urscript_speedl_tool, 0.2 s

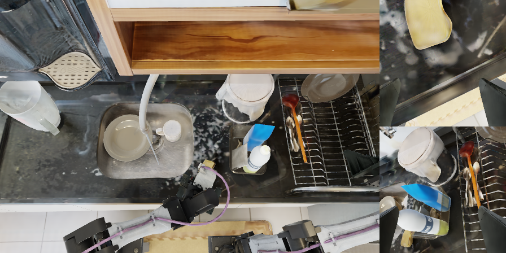R 459 748 209, -16 25 95, 85 53 1, 87. L 38 1051 156, 32 74 59, 90 -3 -44, 86. Camera 1291, 0 93 36, 100 0 0

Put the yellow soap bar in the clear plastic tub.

speedl(in_tool([0.000, 0.000, 0.000, 0.00, 0.00, 0.00]), a=5) # right
rq_move(1) # right
speedl(in_tool([-0.009, -0.002, 0.010, 0.31, -0.08, -0.16]), a=5) # left
rq_move(0) # left
